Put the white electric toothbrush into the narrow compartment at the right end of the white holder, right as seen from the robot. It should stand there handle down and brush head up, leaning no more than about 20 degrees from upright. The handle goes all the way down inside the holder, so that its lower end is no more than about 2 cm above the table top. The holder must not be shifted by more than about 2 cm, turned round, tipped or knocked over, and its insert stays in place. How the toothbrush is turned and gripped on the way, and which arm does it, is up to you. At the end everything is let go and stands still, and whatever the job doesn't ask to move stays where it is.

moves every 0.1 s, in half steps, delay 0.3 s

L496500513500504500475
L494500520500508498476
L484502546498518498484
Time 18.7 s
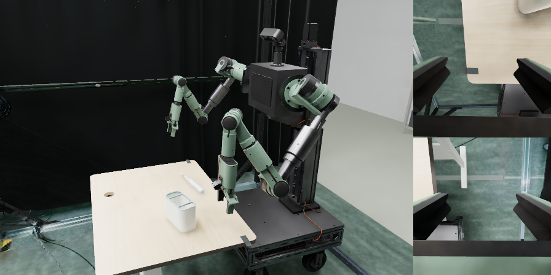C520 R449671724477597489467503595077e500654761 L521668510496600500467499594077e569644509

L477504570497526496500e478490510
L471504591497532496500e467486517
L467504602497538496500
L464504611497540496500
L462504609497538496500
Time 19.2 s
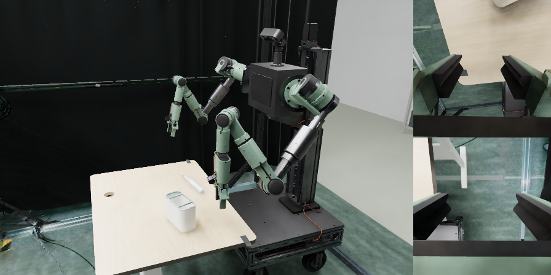C520 R449671724477597489468503595077e500654761 L516669524498600500484500599051e565644513

L462502609497540496500e445472541
L462502609497540496500e444466537
L462502609497538496500
L461502607497538494500
L459502608497540496500
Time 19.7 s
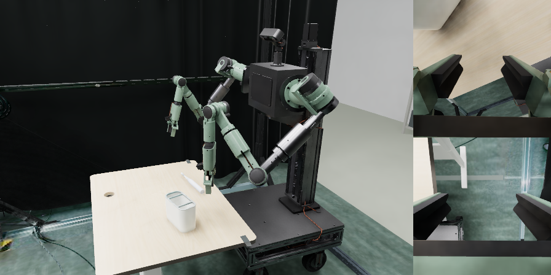C520 R450671724477597489467503595077e500654761 L507671555501600498522501598051e551639526

L460502609497540496500
L460504609497538496500
L460506609497538496500e451442562
L460508609497538496500e453436562
L459510606497538496500
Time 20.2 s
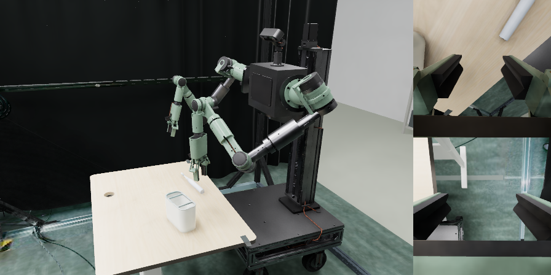C520 R450671724477597489467503595077e500654761 L496672585504600496557501582051e538630544

L465516594498534498500
L469522581498528498500
L478526555498518498500e484456544
L484528532498510498500e486466521
L490522510
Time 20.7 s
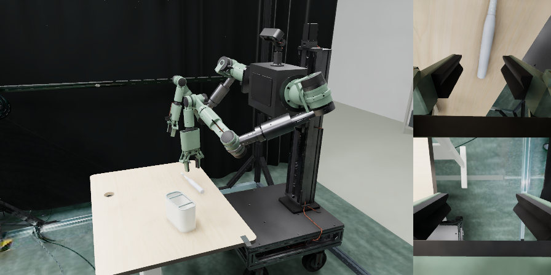C520 R450671724477597489467503595077e500654761 L487677614505600493582500557051e528616562

L496514499
L499506494
L499500492e493492487
L497498494e493490487
L497498493
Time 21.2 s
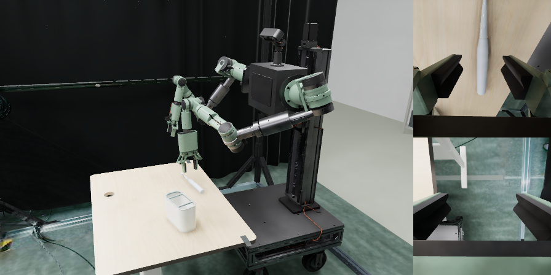C520 R450671724477597489467503595077e500654761 L484682622506599492586499550051e527610569

L497498494
L497498494
L499498496
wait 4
L498514502500502500495
L499528504500502502495
L499548504
L499564506500502500500e505506505
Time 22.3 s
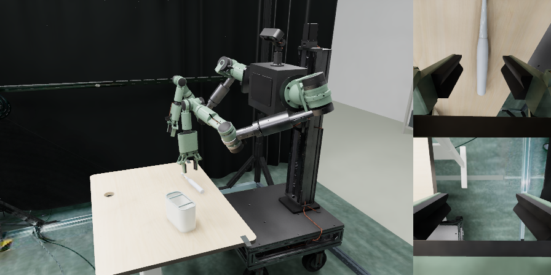C520 R450671724477597489467503595077e500654761 L484683621506599491587499550051e526610569

L501554504e500498502
L500540500
L500524500
L502514500
L500506500
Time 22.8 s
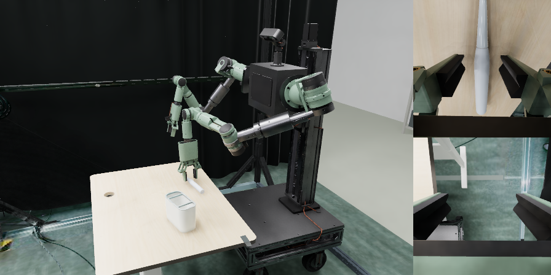C520 R450671724477597489467503595077e500654761 L484695623505599491587500549046e527612569

Le493488497
Le493488495
hold
hold
hold
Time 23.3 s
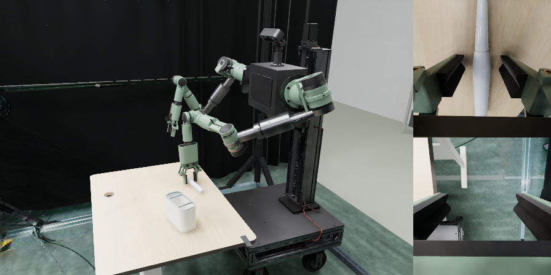C520 R450671724477597489467503595077e500654761 L484699622505599491587500549046e528612569

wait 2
L500500500500500500460
L500500500500500500460
L500500500500500500466
L500500500500500500478
L500500500500500500478
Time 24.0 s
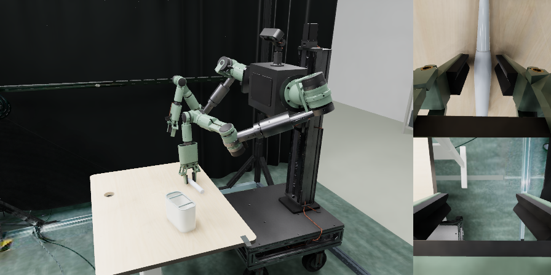C520 R450671724477597489467503595077e500654761 L484698622505599491587500549029e527612569

L500500500500500500478
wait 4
L500494500
L500486500
L500462498502500500490
L499440494504500501490
L494416481509500506490e474464428
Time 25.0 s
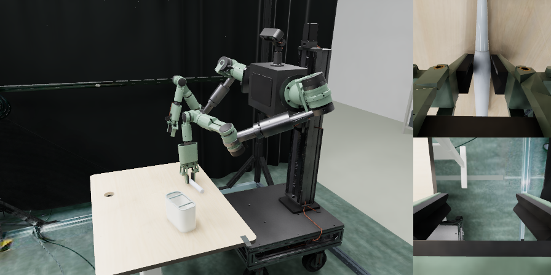C520 R450671724477597489467503595077e500654761 L484698623505600491587500549022e527611568

L492398471516500509490e475460403
L489392455523500514490
L485394442530500517490
L485400432535500522490
L483404422539498525490
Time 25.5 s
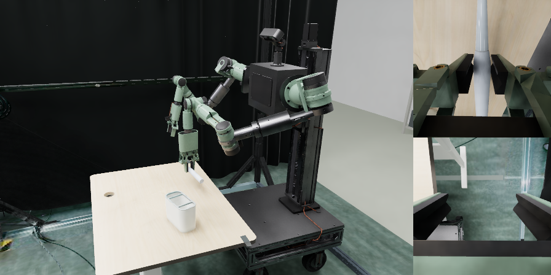C520 R450671724477597489467503595077e500654761 L483677618499600501587500549022e523605552

L483412412544498526490
L480420406548498526490
L481426402552498527490e625568366
L479434392553496531490e647576384
L481444392555498530490
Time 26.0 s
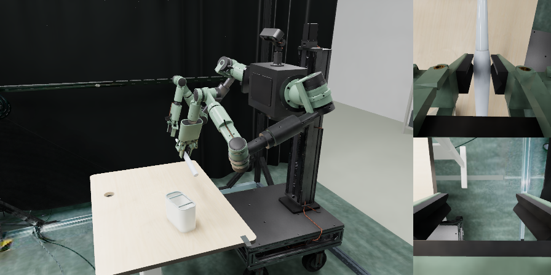C520 R450671724477597489467503595077e500654761 L479650600478590538588501548022e536609512

L482452385559498530490
L481462381561496529490
L481470377559496530490
L484492393549498523490
L485506411540498517490e518550543
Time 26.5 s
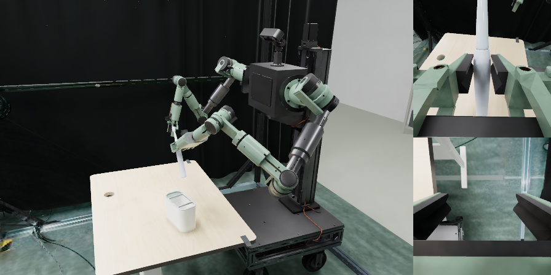C520 R450671724477597489467503595077e500654761 L473631572457549576588503548022e571627487

L491518445524498510490e501534536
L495528472511500504490
L498524488
L499516496
L500506500
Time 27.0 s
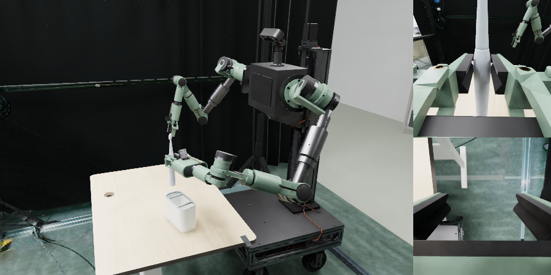C520 R450671724477597489467503595077e500654761 L468631549450512586586502550022e584640493

hold
hold
hold
L504506499
L506512501
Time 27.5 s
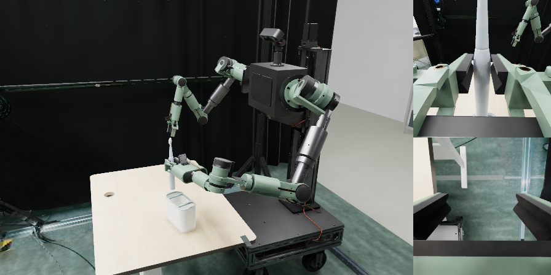C520 R450671724477597489467503595077e500654761 L468634548450511586587501550022e584641494

L504520499
L504526499
L502524500
L500522500
L500520500
L500518500
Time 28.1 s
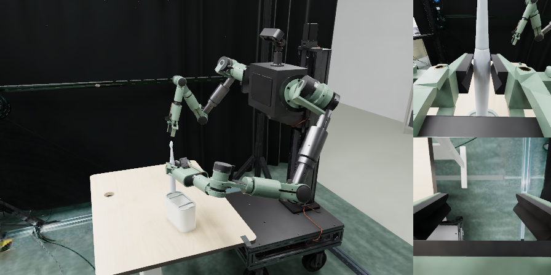C520 R450671724477597489467503595077e500654761 L469638548450510586587502550022e585642495

L500514500
L500512500
L500508500
hold
hold
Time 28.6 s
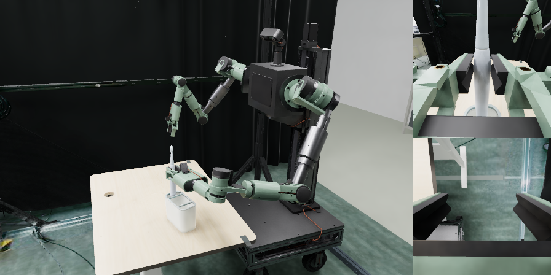C520 R450671724477597489467503595077e500654761 L469643548450510586587502550022e585643496

hold
L500508500
L500516500
L500534500498500498490
L498548502497500496490
L498556500497500496490
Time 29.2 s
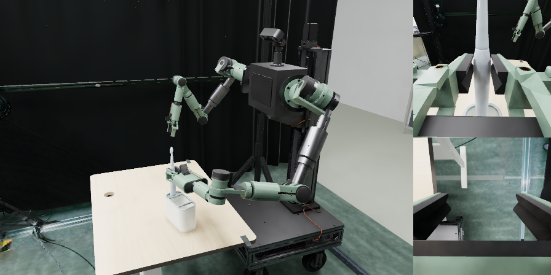C520 R450671724477597489467503595077e500654761 L469644548450510586587502550022e585644497

L500558500495500497490
L500554500
L500552500
L500540500
L498530498498500498490
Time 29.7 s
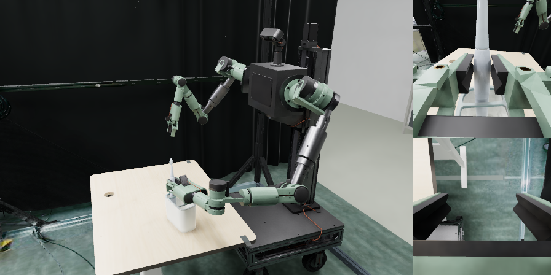C520 R450671724477597489467503595077e500654761 L469658548450514586587501550022e584645499

L500522498
L500516500e496508513
L500512500e496508513
L498506500
L500504500
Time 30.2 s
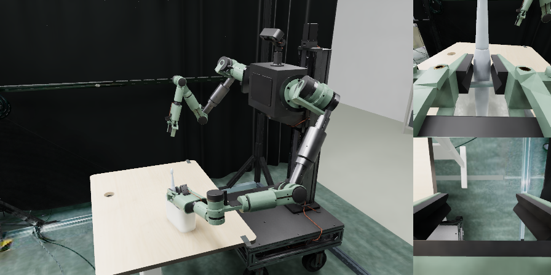C520 R450671724477597489467503595077e500654761 L469667548450516585587501550022e583646501

hold
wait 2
L500502500500500500527
L500502500500500500527
L500502500500500500525
L500498500500500500508
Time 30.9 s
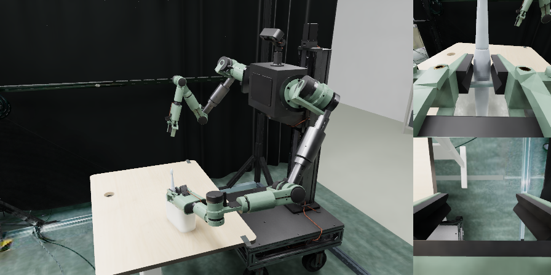C520 R450671724477597489467503595077e500654761 L469668548451515586587501550023e582647503

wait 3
L503496495
L506492491
L514482477
L520474464
L524466455
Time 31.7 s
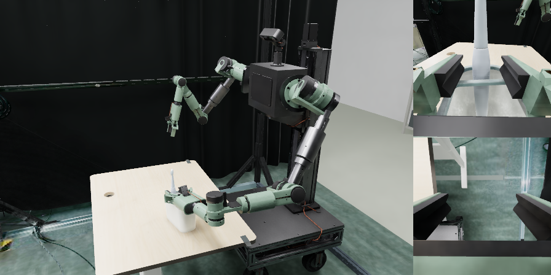C520 R450671724477597489467503595077e500654761 L469668548451515586587502550048e583647502

L527462452
L522472463
L514482475
L508492488
L502498498
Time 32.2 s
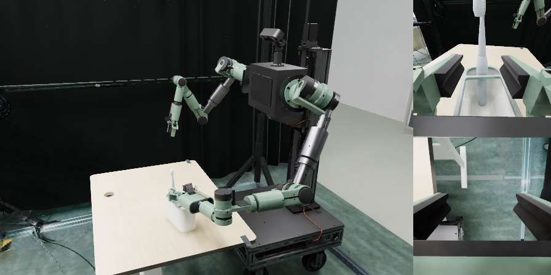C520 R450671724477597489467503595077e500654761 L475660537450516585587502550048e587644496

hold
hold
hold
hold
hold
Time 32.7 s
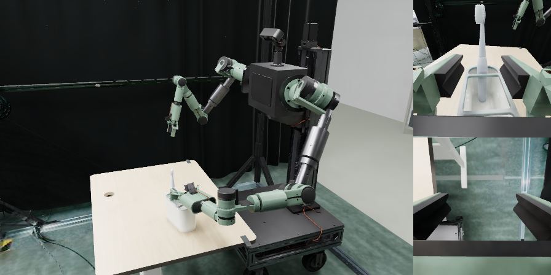C520 R450671724477597489467503595077e500654761 L476659535450516585587502550048e588643494

hold
hold
hold
hold
hold
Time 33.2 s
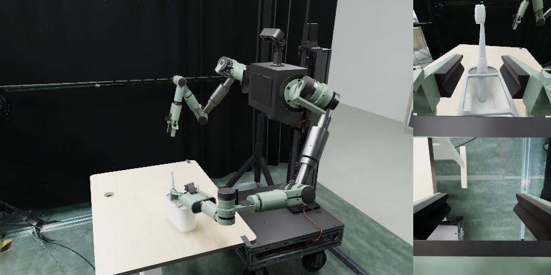C520 R450671724477597489467503595077e500654761 L476659535450516585587502550048e588643494

hold
hold
hold
hold
hold
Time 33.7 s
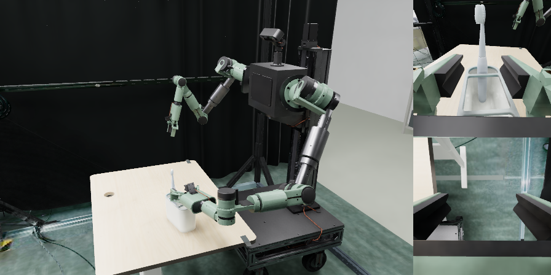C520 R450671724477597489467503595077e500654761 L476659535450516585587502550048e588643494

done
